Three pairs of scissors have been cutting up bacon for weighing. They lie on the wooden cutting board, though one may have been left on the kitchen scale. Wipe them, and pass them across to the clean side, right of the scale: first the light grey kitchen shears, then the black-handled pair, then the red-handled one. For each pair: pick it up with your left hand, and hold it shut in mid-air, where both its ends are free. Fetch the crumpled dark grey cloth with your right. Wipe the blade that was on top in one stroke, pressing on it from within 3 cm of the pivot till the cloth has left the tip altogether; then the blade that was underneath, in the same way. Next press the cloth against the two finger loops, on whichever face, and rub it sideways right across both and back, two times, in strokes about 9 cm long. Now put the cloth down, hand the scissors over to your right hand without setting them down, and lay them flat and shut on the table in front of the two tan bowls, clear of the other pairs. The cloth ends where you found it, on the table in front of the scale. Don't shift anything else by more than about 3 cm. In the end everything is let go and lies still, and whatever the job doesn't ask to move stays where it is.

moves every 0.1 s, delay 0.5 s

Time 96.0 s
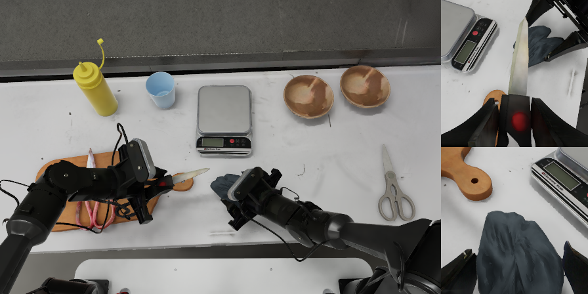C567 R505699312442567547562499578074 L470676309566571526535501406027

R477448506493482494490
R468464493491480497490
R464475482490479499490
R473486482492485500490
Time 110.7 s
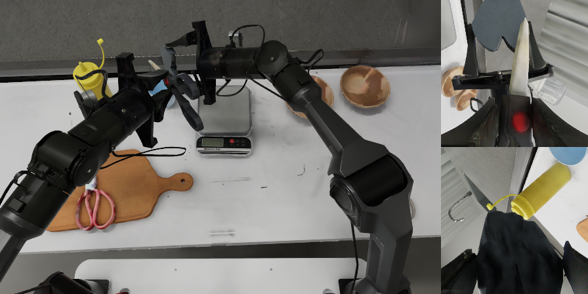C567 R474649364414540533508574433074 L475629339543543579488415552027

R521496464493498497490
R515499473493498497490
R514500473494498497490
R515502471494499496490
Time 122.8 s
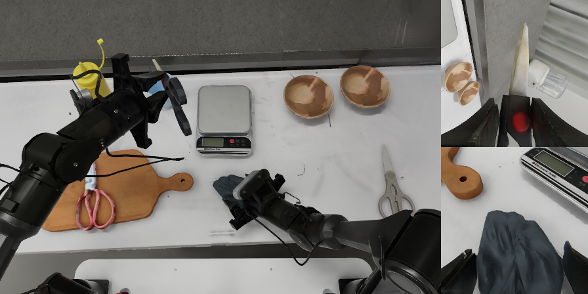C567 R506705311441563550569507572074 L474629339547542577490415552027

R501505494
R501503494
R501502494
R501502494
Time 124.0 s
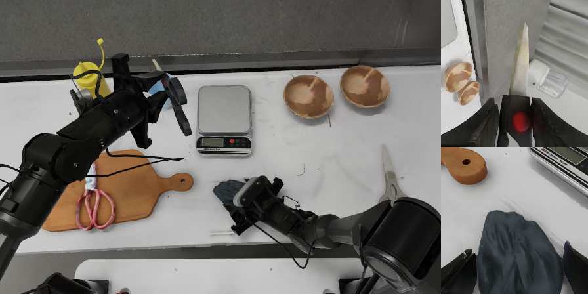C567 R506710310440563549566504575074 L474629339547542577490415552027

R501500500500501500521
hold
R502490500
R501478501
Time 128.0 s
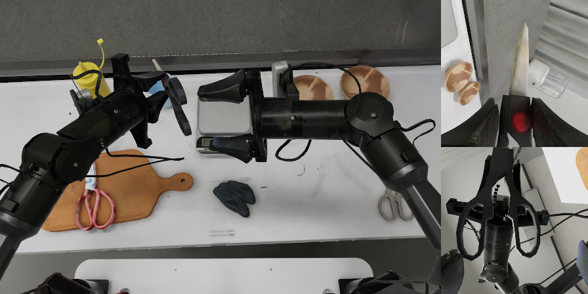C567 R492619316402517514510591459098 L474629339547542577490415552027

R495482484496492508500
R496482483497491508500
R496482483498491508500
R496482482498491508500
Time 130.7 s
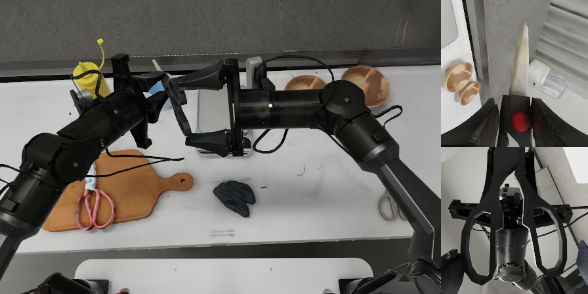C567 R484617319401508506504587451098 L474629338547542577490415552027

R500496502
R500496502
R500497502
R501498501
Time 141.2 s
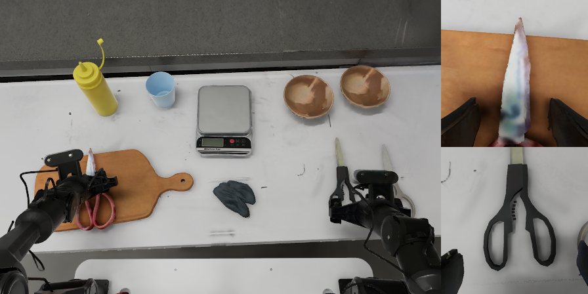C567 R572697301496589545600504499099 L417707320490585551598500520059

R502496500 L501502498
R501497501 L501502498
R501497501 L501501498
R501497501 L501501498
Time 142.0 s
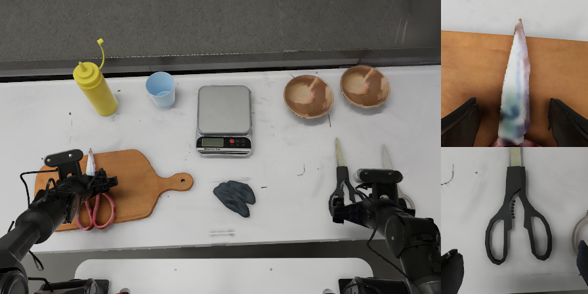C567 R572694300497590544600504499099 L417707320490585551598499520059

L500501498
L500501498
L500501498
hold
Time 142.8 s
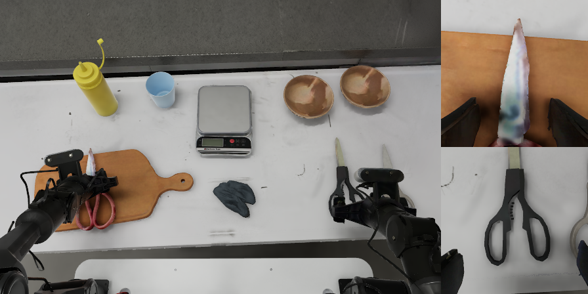C567 R573693300497589545600504499099 L417707320490585551598500519059

R475489518507487501500 L499499499500499500473
R471489519508486501500 L499499499500499500473
R465490519508485502500 L499498499
R467492517507487502500 L499498500
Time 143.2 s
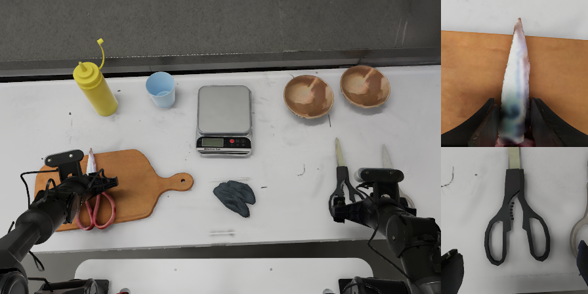C567 R572693300497589545600504499099 L417707320490585552598500519027

R465493516508487503500 L501484500498504502490
R462494515508486504500 L504470500497507503490
R464494514508486503500 L505464501497510504490
R461495511508486504500 L510464507500513503490
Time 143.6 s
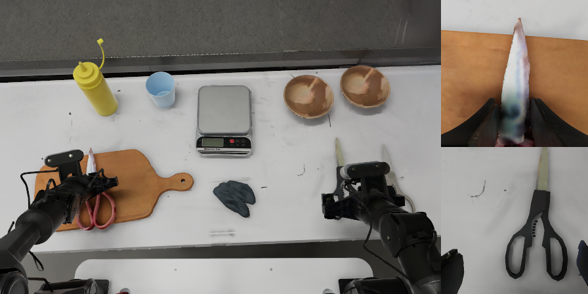C567 R564690305489586550599504516099 L417707320490585552598499519027

R457496509508485505500 L514466510502516502490
R458496508508486505500 L515469510502516501490
R457498504509486505500 L517472509503517501490
R456499501509486506500 L518473509503517500490
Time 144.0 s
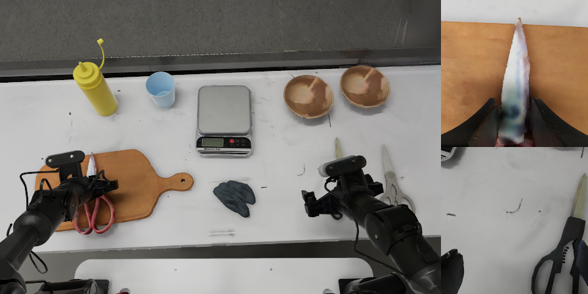C567 R554688308479583552595505530099 L418706317491588547599501517027

R457500499508486506500 L518475509504516500490
R458503494508486505500 L519475509505516499490
R458505490508486506500 L520475508505517498490
R458505488509487507500 L520475508505517498490
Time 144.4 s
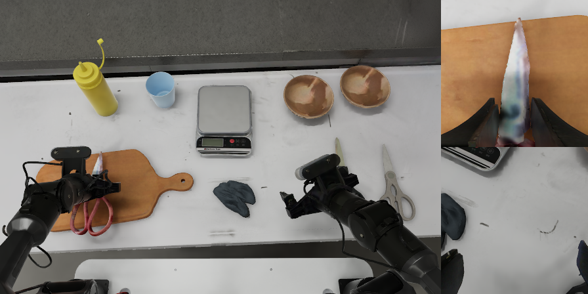C567 R540689309466578552587506548099 L423700315498591541600503500027

R462505488508488507500 L524475507505520498490
R466504487508489506500 L527474506506522497490
R478500492507493505500 L530473505507524496490
R488496498505497504500 L532472504507525495490
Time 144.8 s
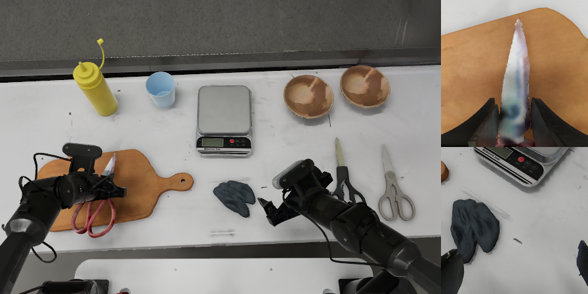C567 R527690308454574550578506563099 L429697314507592538598501482027

R495494502504500504500 L533472503508525494490
R497494502504500503500 L533471502508524494490
R497494502503500503500 L533471501509524493490
R497494502503500503500 L534470501510524493490
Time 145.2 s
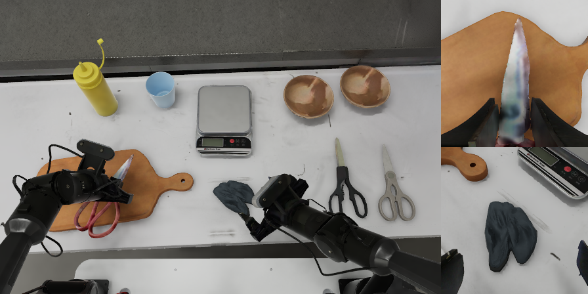C567 R517694303445570546568505573099 L436694313516592535593498464027

R498495502502500503500 L534470500510524492490
R498496501 L534469499511524491490
R499497500 L525473501509516492490
R499498500 L523474501509515492490
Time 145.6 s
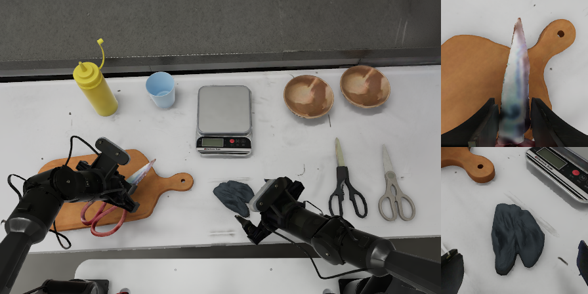C567 R515695302443568546566504575099 L446690311531590530577494437027

L523473501508514492490
L524472500509515492490
L519475501507510493490
L517477501506508493490
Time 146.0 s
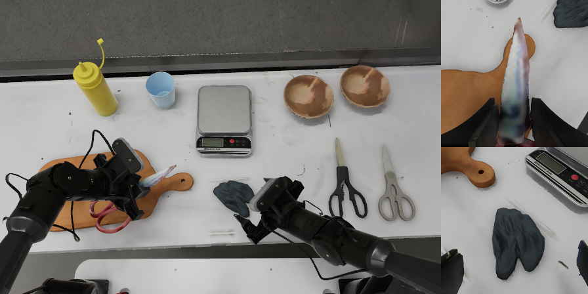C567 R514694302442566547566505575099 L455686309543586526558495419027

L517477502506508493490
L517476501506508492490
L517476501506508492490
L516476501506508492490
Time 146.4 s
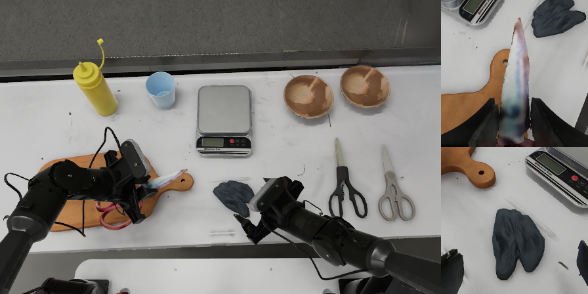C567 R514694302441566547566505575099 L460684308550583523546497411027

L516476501506508493490
L515477501506507493490
L513478502504504493490
L511480503503502494490
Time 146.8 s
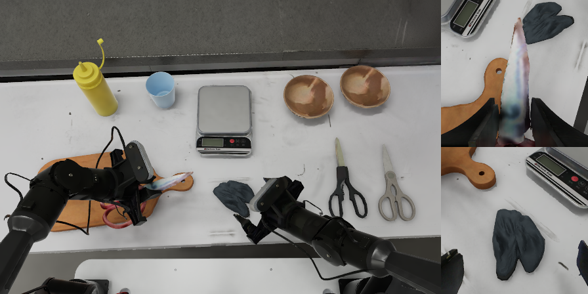C567 R514693302441566547566505575099 L463682308553582522539499408027

L510480503503502494490
L510481503503501494490
L509481503503501494490
L507484502502501495490
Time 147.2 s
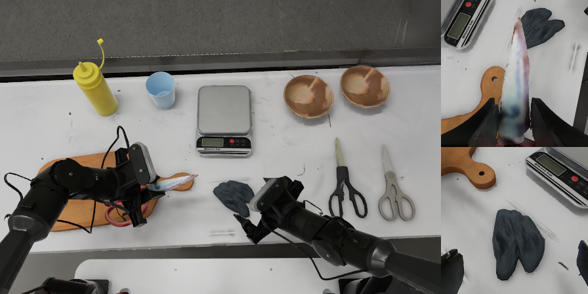C567 R514693302441566547566505575099 L465681307557580520532501405027

L504489501502501497490
L502494500
L501498501
hold
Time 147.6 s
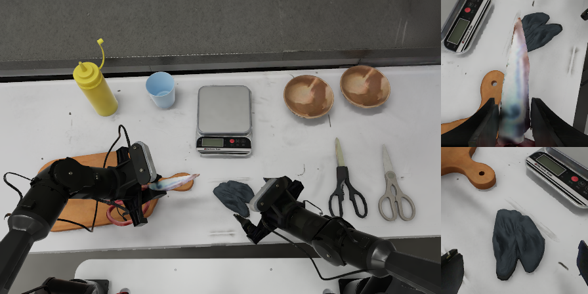C567 R514693302441566547566505575099 L466679307558579520531501405027

hold
hold
R493509509501500500500
R486519517502501501500
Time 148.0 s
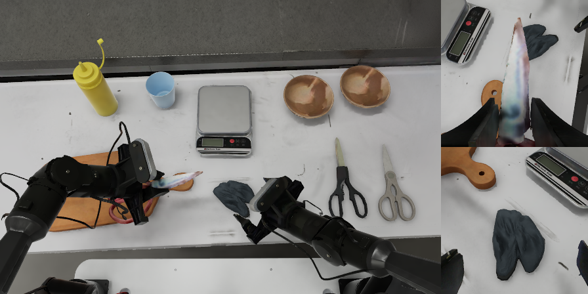C567 R514693302441566547566505575099 L468676307561576521530502405027

R483521519
R484519517502501502500
R487517514502501502500
R489516512
R490513510
R491509508502500502500
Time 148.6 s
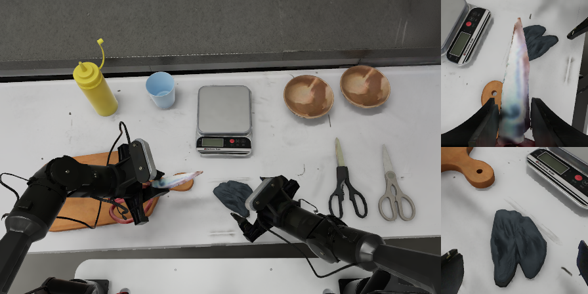C567 R512698304441566548566504575099 L468676307561576521530502405027

R494507506
R495505504
R496505503
R497506503
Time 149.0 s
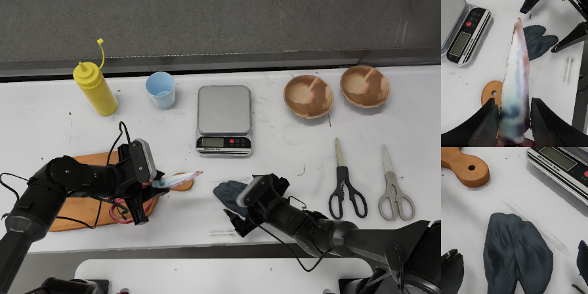C567 R508705308442565549566504575099 L468676307561576521530502405027

R497507502
R497505502
R498502502
R499499502
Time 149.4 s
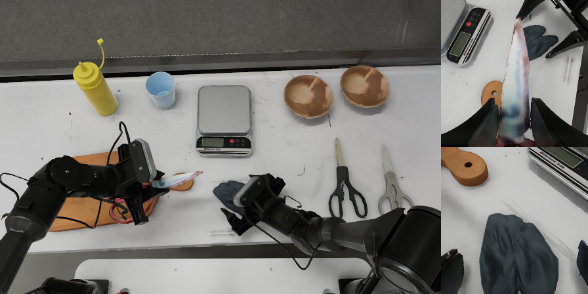C567 R507708309441564549566504575099 L468676307561576521530502405027

R499498501
R499498501
R499498501
R499498501
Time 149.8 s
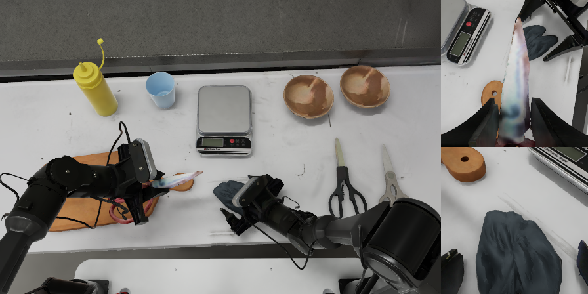C567 R506711310441564549566504575099 L468676307561576521530502405027

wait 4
R499499501500499501460
R499499501500499501460
R500499501500500501460
R500499501500500501460
R497478505502498498460
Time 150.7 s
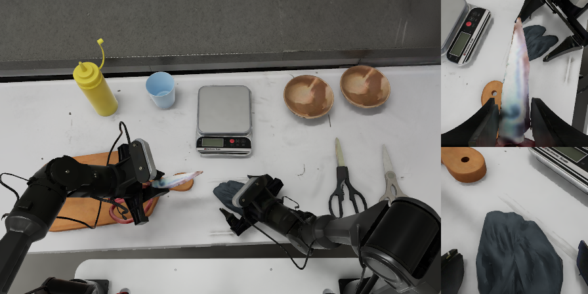C567 R506711310441563549566504575099 L468676307561576521530502405027

R495457508503496495460
R494443513505492489490
R497442515506490484490
R501444517505489481490
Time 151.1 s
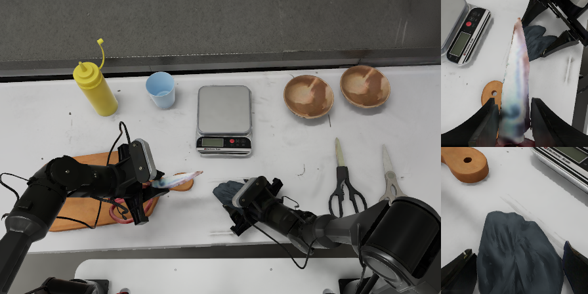C567 R506710310440563549565504575074 L468676307561576521530502405027

R504445518504488480490
R502445518501488482490
R499445515499487483490
R489450505495484488490
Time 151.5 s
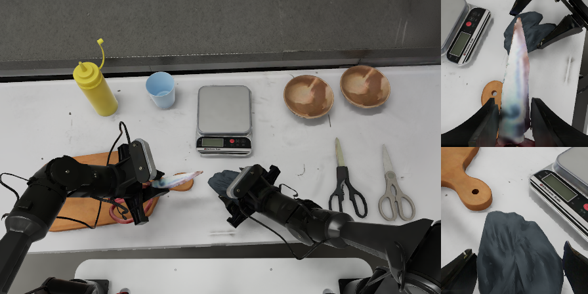C567 R503696314440564548561497579074 L468676307561576521530502405027

R481456497491481491490
R473472484488480493490
R468483475487479495490
R477494476489485497490
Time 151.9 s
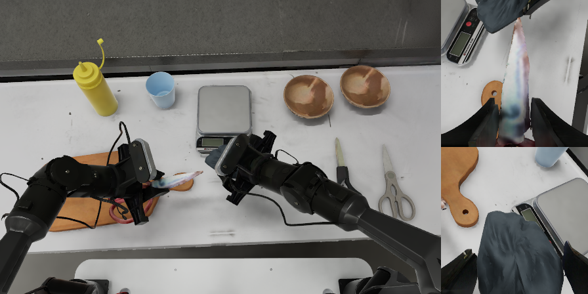C567 R502677322447572545548481586074 L468676307561576521530502405027

R477501469490484498490
R474505463489483498490
R477504465490485498490
R481511466491487498490
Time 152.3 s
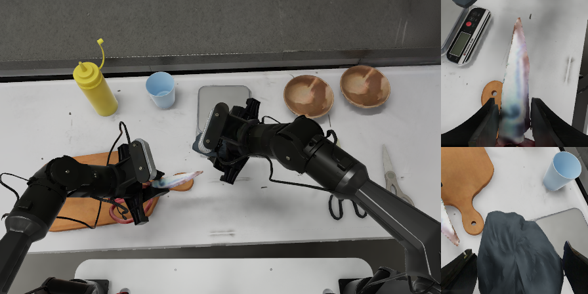C567 R497662324447578534531481593074 L468676307561576521530502405027

R485518468492489498490
R491520475493492499490
R497520481494495499490
R500517486495497500490
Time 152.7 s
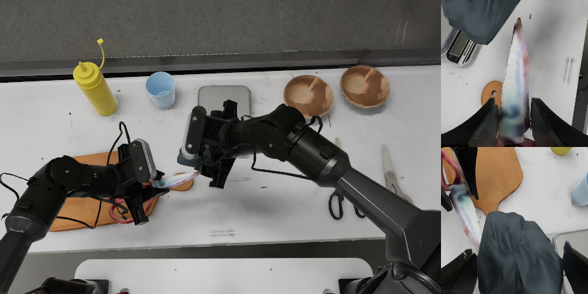C567 R488661318445582517513489598074 L468676307561576521530502405027

R501516489495498500490
R501511489495498501490
R503509488495498499490
R508507489494498498490
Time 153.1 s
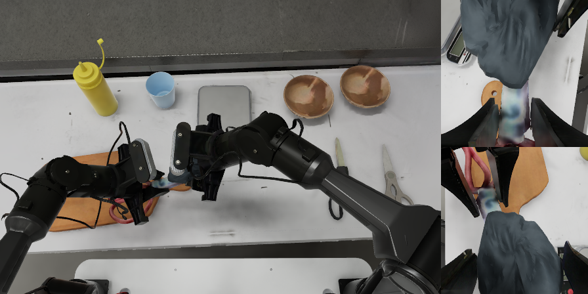C567 R483666312445583509504492600074 L468676307561576521530502405027

R513506490494498498490
R522506492494498498490
R529505494494498497490
R533506494494497497490
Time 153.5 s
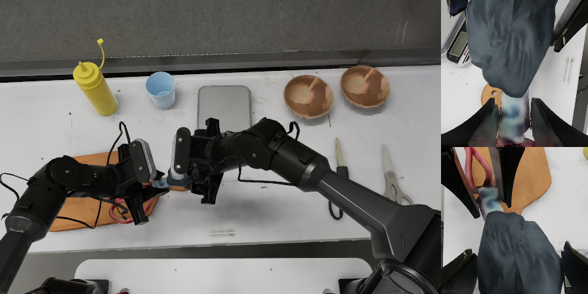C567 R482668312444582509503492600074 L468676307561576521530502405027

R533507493494497497490
R533508491493496497490
R533509490492496496490
R524510487492496496490
